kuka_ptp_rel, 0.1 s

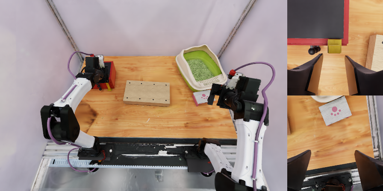R joints -14 49 67 -62 -2 -2, 210 -348 254, 69 -13 -71, -18 -98 0, 87. L joints -4 87 67 -23 -5 -4, 413 288 163, 72 4 -69, 4 -100 -1, 45. Camera -115 11 854, 50 2 -86, 2 -100 -2

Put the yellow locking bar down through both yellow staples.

R: GRIP(87.0)
L: PTP_REL {A1 0.06, A2 -0.88, A3 -0.46, A4 -0.31, A5 -0.34, A6 -0.30}
L: GRIP(59.7)
